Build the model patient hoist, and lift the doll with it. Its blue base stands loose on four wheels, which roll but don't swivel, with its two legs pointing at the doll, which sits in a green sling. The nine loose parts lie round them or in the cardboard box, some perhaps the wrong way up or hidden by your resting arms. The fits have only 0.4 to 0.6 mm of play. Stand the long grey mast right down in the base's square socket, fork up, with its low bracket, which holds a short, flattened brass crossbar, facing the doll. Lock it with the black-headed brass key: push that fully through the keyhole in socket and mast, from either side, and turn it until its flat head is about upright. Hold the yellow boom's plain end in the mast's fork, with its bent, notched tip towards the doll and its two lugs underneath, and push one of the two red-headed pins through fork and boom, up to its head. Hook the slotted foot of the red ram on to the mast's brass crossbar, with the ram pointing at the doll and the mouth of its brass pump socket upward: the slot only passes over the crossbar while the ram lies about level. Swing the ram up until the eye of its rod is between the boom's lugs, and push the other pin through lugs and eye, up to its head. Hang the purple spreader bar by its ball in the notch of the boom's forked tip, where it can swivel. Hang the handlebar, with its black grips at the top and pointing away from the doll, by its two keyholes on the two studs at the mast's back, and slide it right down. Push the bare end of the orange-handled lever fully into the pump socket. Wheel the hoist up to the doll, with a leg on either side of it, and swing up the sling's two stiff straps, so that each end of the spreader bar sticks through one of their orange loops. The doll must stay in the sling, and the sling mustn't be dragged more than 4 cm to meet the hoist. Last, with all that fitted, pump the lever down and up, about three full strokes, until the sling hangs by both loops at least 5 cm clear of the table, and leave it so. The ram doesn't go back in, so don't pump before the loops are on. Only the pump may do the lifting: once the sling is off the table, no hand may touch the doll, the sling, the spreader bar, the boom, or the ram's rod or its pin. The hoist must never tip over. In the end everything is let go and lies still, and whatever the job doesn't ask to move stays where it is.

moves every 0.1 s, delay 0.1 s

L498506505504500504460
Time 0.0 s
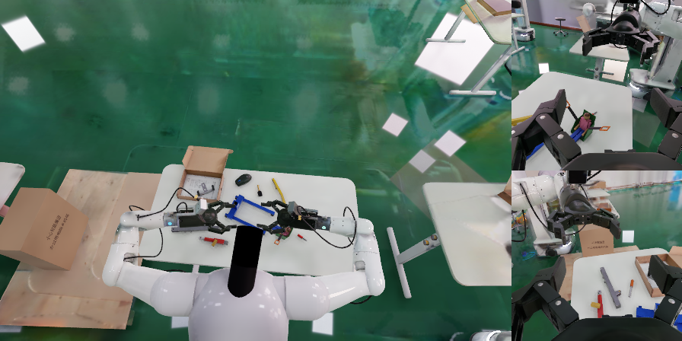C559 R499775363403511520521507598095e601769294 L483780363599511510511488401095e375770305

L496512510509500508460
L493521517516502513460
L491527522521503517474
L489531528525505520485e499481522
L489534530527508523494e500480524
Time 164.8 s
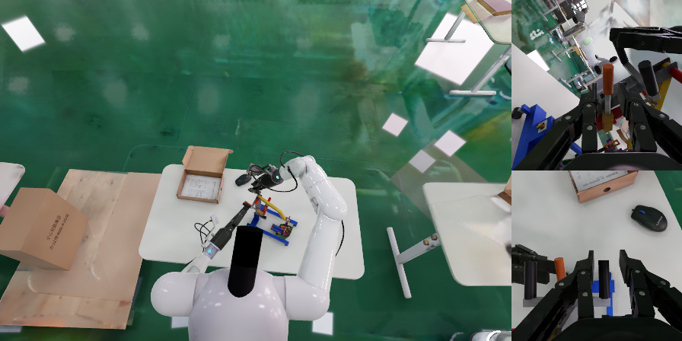C559 R494816416454586523547501588031e566728347 L491828396562486577529412461025e417804285

hold
R500502499501499498500 L503499504500500500495
R499501498 L506498508500500500495
R499500498 L507496509
R500500499501500498500 L508496507
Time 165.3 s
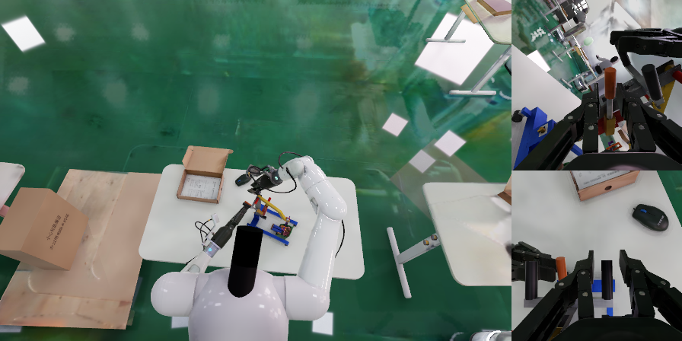C559 R494817415455586523546500589031e566728347 L492828398562487577529412461021e417804286

L505498503
R501498501501500499476 L505498503
R501498502501500500476 L506498504
R501498501501500500485 L507498505e499499510
R501499501500500500495 L507498505e499499510
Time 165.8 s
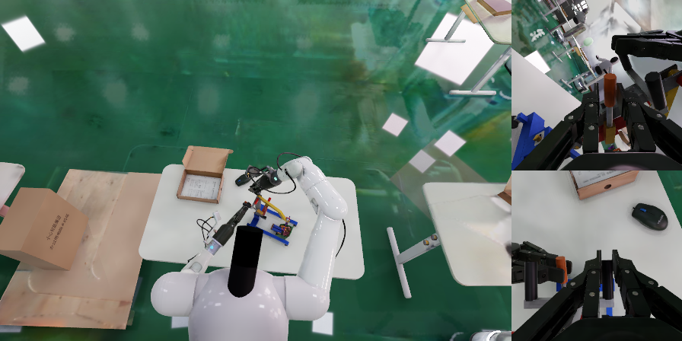C559 R494817415456587524546499589013e566727347 L495827400562486577529412461021e418804287

R501499501500500500495 L500500505
R500499500500500500495 L499500502
hold
hold
hold
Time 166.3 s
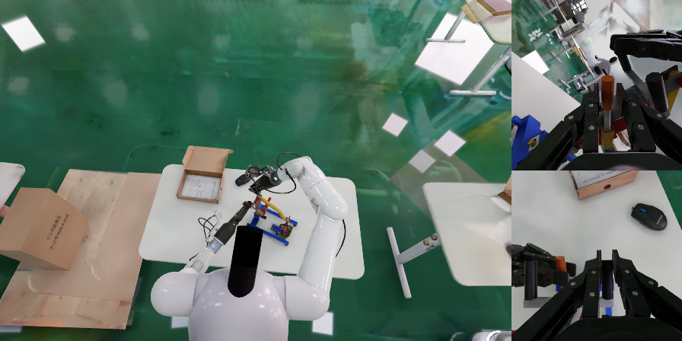C559 R494817415456587524546499589013e566727347 L496826402562486577529412461021e418804289

hold
L498508500493500494500
L496515501486500488500
L496523501482499486500
L496530501480498485500
L499536499479498486500
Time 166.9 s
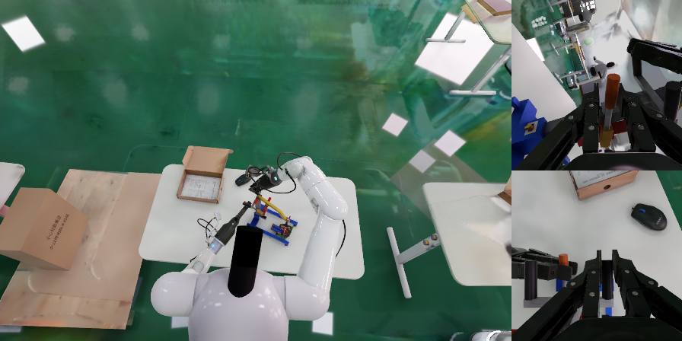C559 R494816415456587524546499589013e566727347 L494831402560491580512403480021e417804288

L503534498479498486500
L505527497484499490500
L505523495489500494500
L504515496494500497500
L503511497497500500500
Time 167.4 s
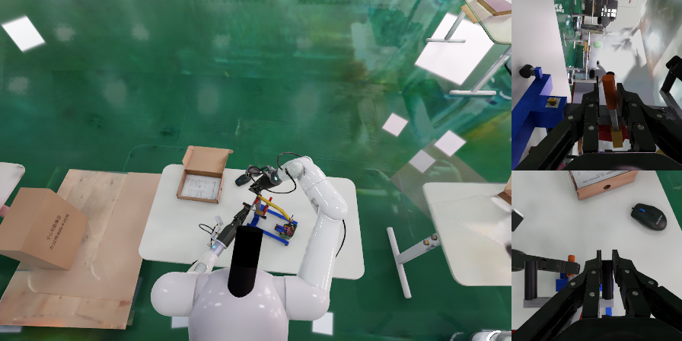C559 R494816415456587524546499589013e566727347 L494842403557501582493400506021e418804286

L501499498505501506500e496499504
L498488499512501511500e494498506
L498477500517502514500
L498469502520502515500
L502468500520502515500
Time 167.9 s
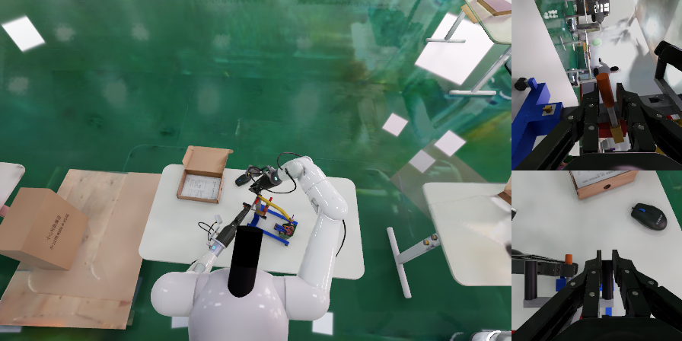C559 R494817415456587524546499589013e566727347 L494836402559495581509401488021e416803287

L505470498520501515500
L506477497515501511500
L506484498510501507500
L503491499505501503500
L501495500
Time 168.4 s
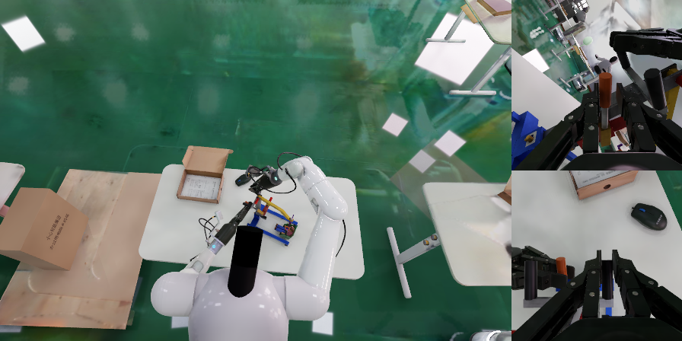C559 R494817415456587524546499589013e566727347 L497826401562486577528412462021e416803289

hold
hold
hold
hold
hold
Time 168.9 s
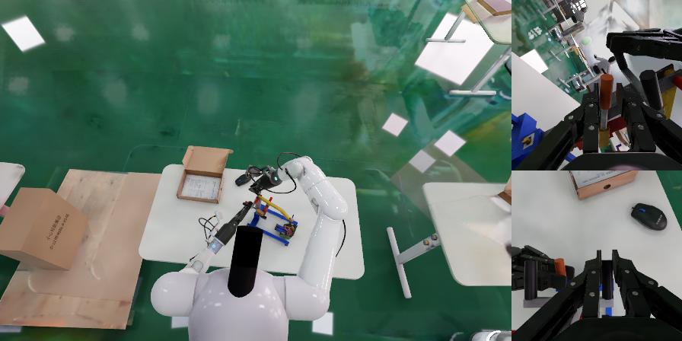C559 R494817415456587524546499589013e566727347 L497825401562486577528412461021e415803289

hold
hold
hold
hold
L497509502493499495500
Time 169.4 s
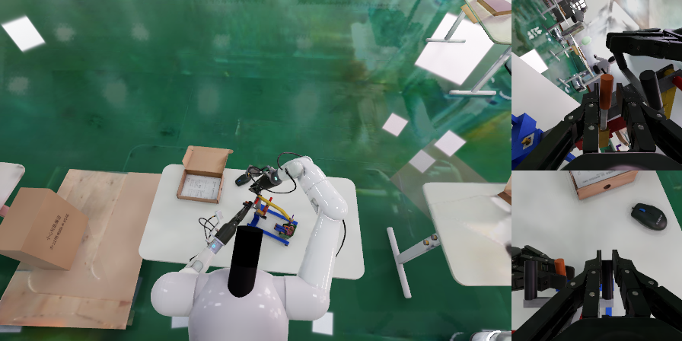C559 R494817415456587524546499589013e566727347 L497825401562486577528412461021e415803289

L494517504487499489500
L494528502482499486500
L496532502479498485500
L499536501478498486500
L501539497479498487500
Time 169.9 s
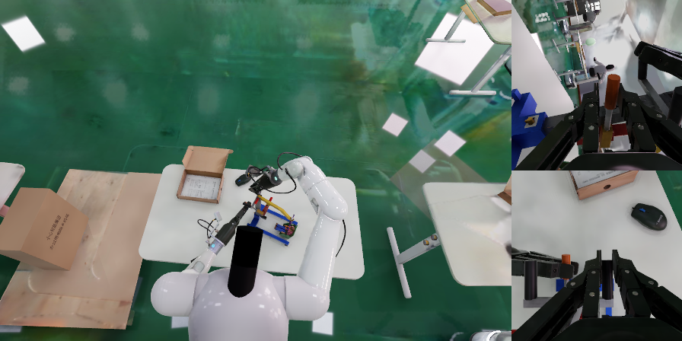C559 R494816415456587524546499589013e566727347 L494833403559493581506401487021e416803288

L503531495484499490500
L505525495488499493500
L504517496493500497500
L503512496496500500500e498499501
L500499497505501507500
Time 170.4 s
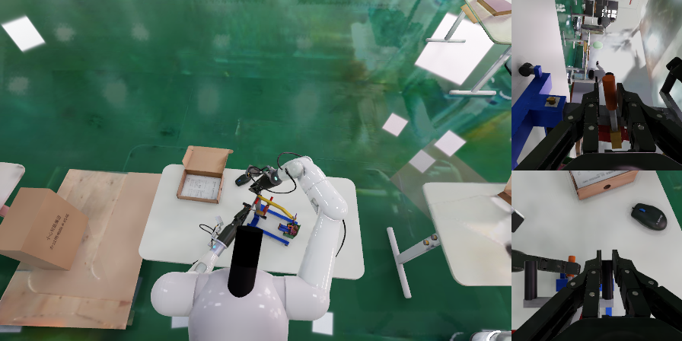C559 R494816415456587524546499589013e566727347 L495841403557501582492401507021e416803287

L498489499512502512500
L498478500517502514500
L498471501520501516500
L502471498520501516500
L505472497520502514500
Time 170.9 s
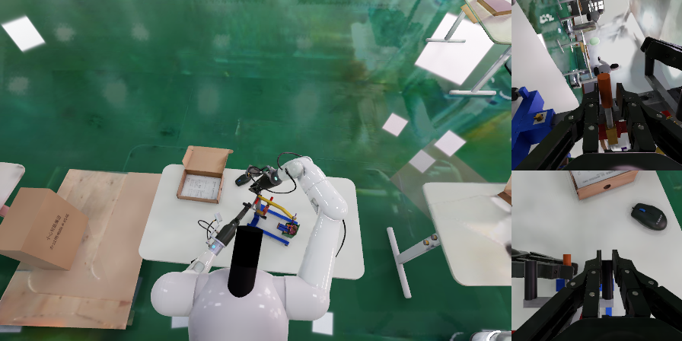C559 R494817415456587524546499589013e566727347 L495832402560493580515403480021e415803288

L506480497515502510500
L506486499510501507500
L504493499505500504500
L502497499
L496510502492499495500
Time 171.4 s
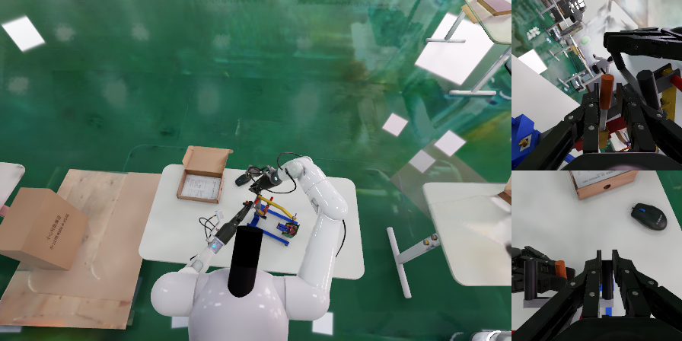C559 R494817415456587524546499589013e566727347 L497824401563485576528412460021e415803290

L492520503485499489500
L492529502481498486500
L494534502479498485500
L498537500479498486500e500500499
L501539498479498487500
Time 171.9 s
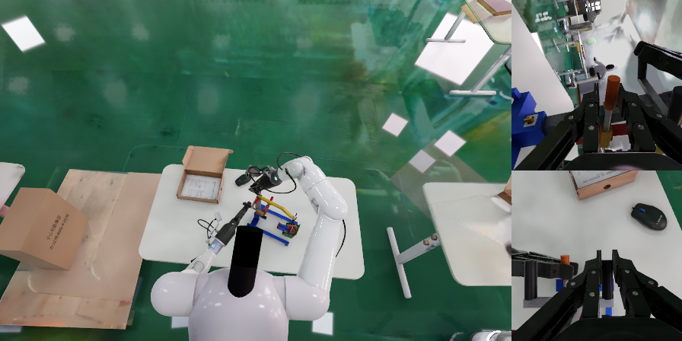C559 R494816415456587524546499589013e566727347 L495833403559493581506401487021e415803288

L503530497484499490500
L503524496488499494500
L503518496493500497500
L502513495497500500500
L499500498505501507500
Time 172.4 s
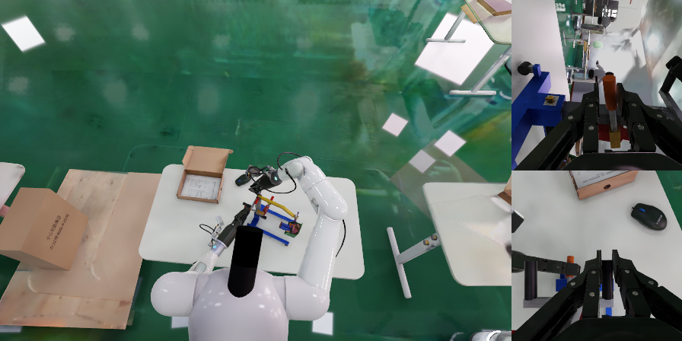C559 R494816415456587524546499589013e566727347 L495841403557501582492401507021e415803288

L497489499512501512500
L498478499517502515500
L499472500520501515500
L502470499520501515500
L506473497519502514500
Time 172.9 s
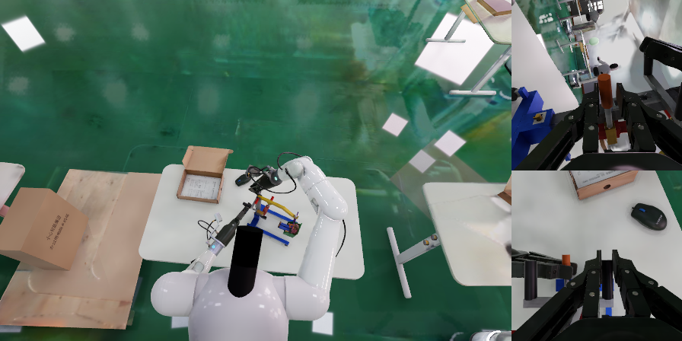C559 R494816415456587524546499589013e566727347 L495832402560492580515403480021e414802289

L507479496514502511500
L505487498510501508500
L502494499505500504500
hold
hold
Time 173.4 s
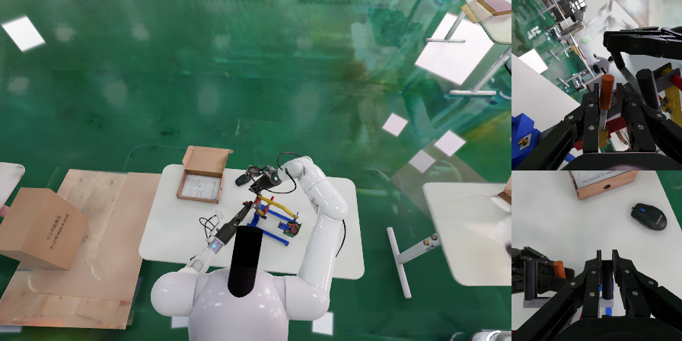C559 R494816415456587524546499589013e566727347 L497824400563486576528412461021e413802290

hold
hold
hold
R500500500500500500514 L493505492500500500508
R500500500500500500514 L486509485500500500508
R500500500500500500511 L483517478499501500505
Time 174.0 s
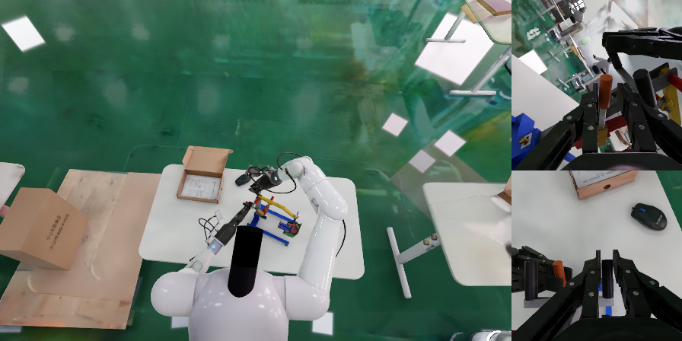C559 R494816415456587524546499589019e566727347 L496825399563485577528413460025e413802290

L485522474
L492515482
R505490497 L498508488499501499500
R510481494 L498506490
R510483497 L498506494
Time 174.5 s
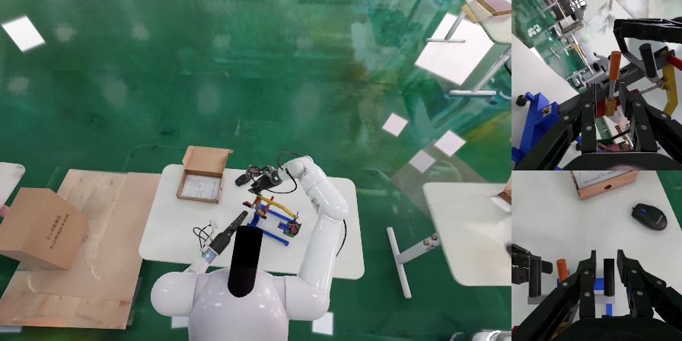C559 R495814414456587524546499589025e567726347 L490832390563486576527412461028e415803289

R502487502501499500500 L501501498
R495488504
R492488504501498500500
R492490503
R494493502500498500500
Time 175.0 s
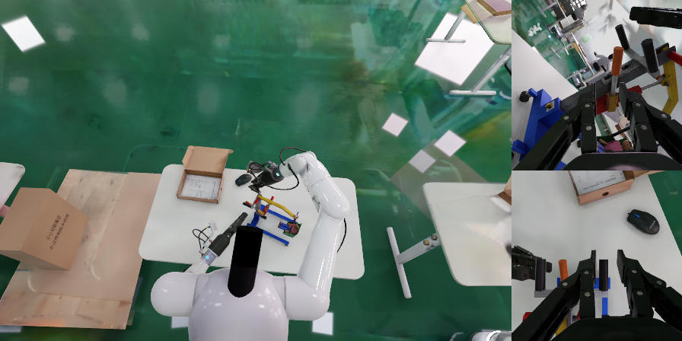C559 R494807416455586525544497590025e566722347 L490833389563486576527412461028e416803289

R496495501
R496496500
R496495500500499500500
R496494501
R496494501501499501500
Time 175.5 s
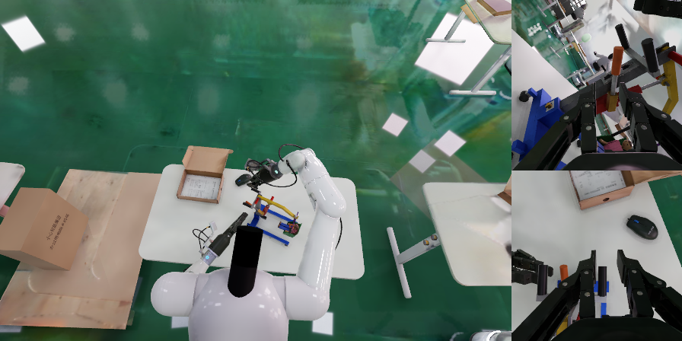C559 R492804417454586524543497590025e563721348 L490833389564486576527412461028e416803289

R497496500
hold
R502501501
hold
hold
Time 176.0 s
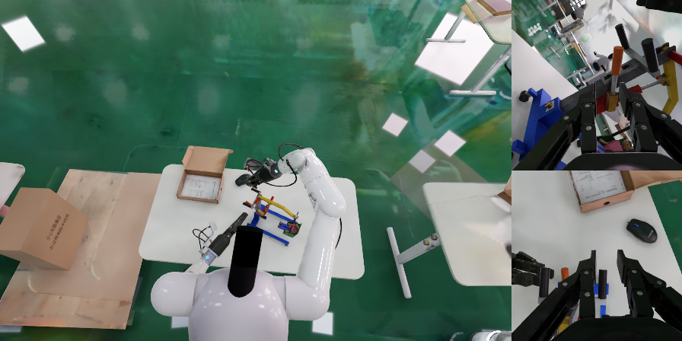C559 R491803417453585524542497591025e563720348 L490833389564486576527412461028e416803289

hold
hold
hold
hold
hold
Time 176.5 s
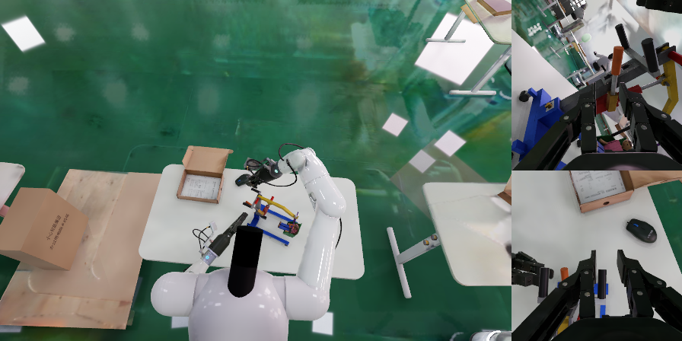C559 R491803417453585524542497591025e563720348 L490833389564486576527412461028e416803289

hold
hold
hold
hold
hold
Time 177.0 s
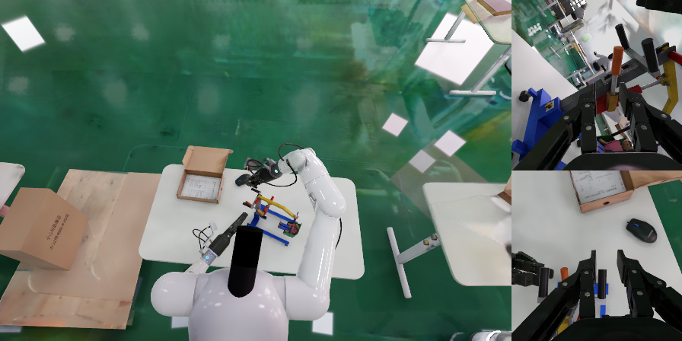C559 R491803417453585524542497591025e563720348 L490833389564486576527412461028e416803289

done
